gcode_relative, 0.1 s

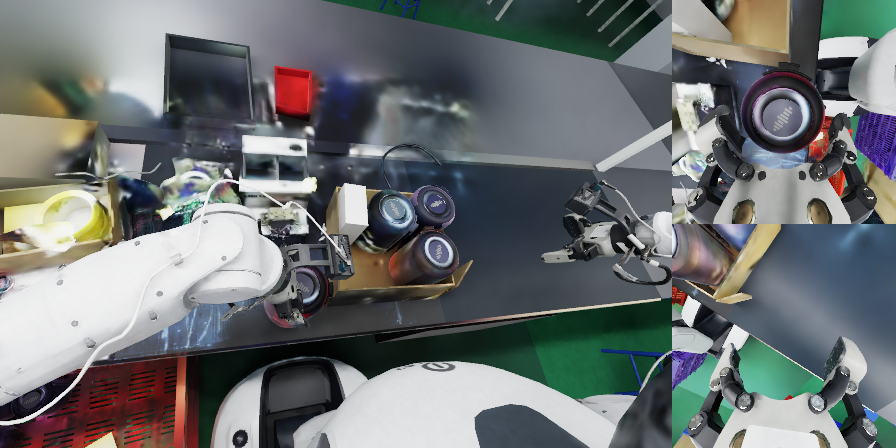R 332 -455 223, 32 23 -92, 59 -81 0, 120. L 283 99 142, 2 -50 -86, -100 -4 0, 120. Camera 150 205 711, 40 -29 -87, -13 -96 27

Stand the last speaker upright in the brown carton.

T1 G91 G1 X0.0 Y0.0 Z0.0 A0.0 B0.0 C0.0 S120.2
T2 G91 G1 X-0.3 Y0.2 Z-0.8 A0.0 B0.0 C0.0 S120.2
